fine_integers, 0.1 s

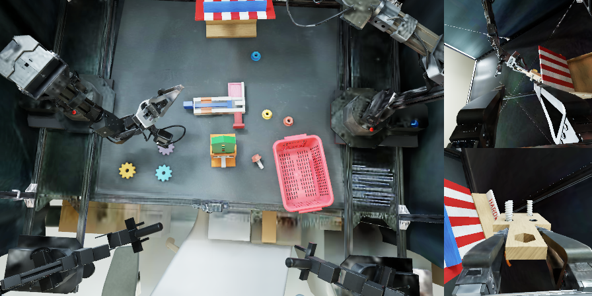R 280 -89 403, 68 60 -42, 65 -23 72, 38. L -15 117 241, 44 -82 36, 58 -5 -81, 43. Camera -311 -21 1048, 18 1 -98, 6 -100 0
28048,-8861,40307,17397,18769,16251,3770,-1528,11674,24064,189,14343,-18346,4308

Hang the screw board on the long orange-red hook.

32871,-14774,38335,20276,17115,12026,2018,-2304,11744,24080,447,14415,-18512,4364
